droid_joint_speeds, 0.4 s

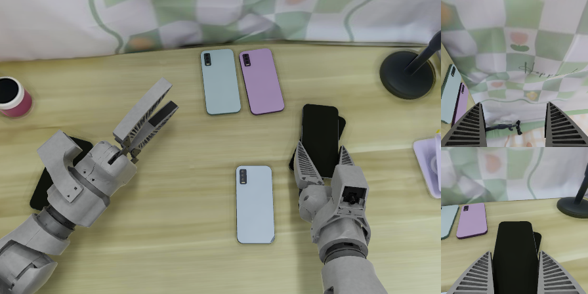R joints -95 -25 -12 -142 44 -45 -49, 488 -201 40, 83 -9 -56, -11 -99 -1, 71. L joints 85 2 -17 -105 -93 56 -7, 542 80 160, 76 -65 9, -10 1 99, 94. Camera 255 13 773, 31 -3 -95, -2 -100 3

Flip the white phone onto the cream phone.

[-0.05, 0.14, 0.02, 0.05, -0.23, -0.02, 0.19, 0.57, 0.00, 0.00, 0.00, 0.00, 0.00, 0.00, 0.00, 0.20]
